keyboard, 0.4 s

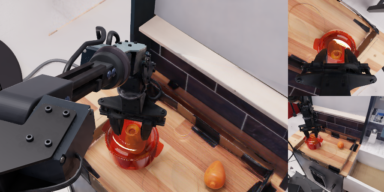R -18 527 354, 0 100 0, -98 0 22, 33. Camera 597, 0 79 62, 100 0 0

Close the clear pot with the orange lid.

> a4 r55 s3 l1 z13
